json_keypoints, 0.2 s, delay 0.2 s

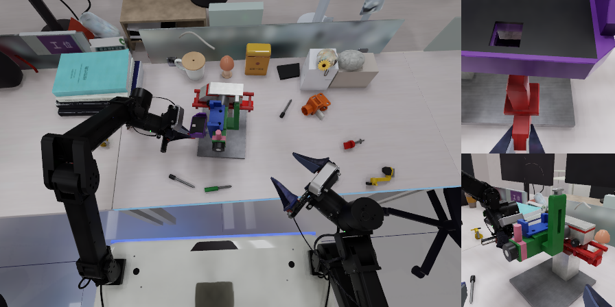R 220 -178 246, 71 71 1, 71 -71 -3, 86. L 412 90 68, -8 -85 -53, -100 9 0, 10. Camera 32 -29 793, 39 -3 -92, -4 -100 1
{"right": {"points": [135.1, -262.8, 245.7, 182.4, -140.6, 248.3, 257.3, -215.3, 244.7]}, "left": {"points": [421.1, 191.2, 131.4, 397.0, 91.0, 68.3, 426.5, 88.2, 68.4]}}

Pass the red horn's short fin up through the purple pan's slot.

{"right": {"points": [135.1, -262.9, 245.5, 182.3, -140.3, 248.1, 257.8, -215.8, 244.3]}, "left": {"points": [421.4, 190.4, 134.7, 401.9, 88.8, 73.0, 421.8, 86.9, 73.1]}}
